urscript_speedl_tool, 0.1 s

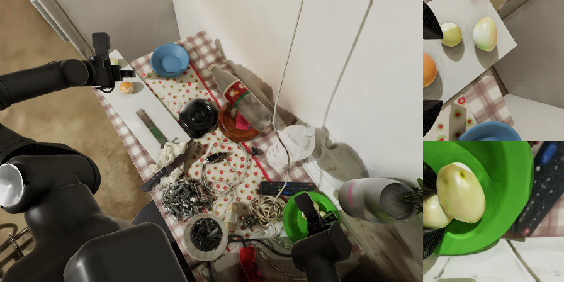R 407 1032 -10, 37 91 20, 80 -42 43, 44. L -360 962 541, -2 88 47, 100 1 4, 78. Camera 1063, 0 96 27, 100 0 0

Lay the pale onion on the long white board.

speedl(in_tool([-0.010, 0.020, -0.058, 0.09, 0.16, 0.24]), a=5) # right
rq_move(255) # right
speedl(in_tool([-0.045, 0.047, -0.058, -0.21, -0.22, -0.03]), a=5) # left
rq_move(40) # left
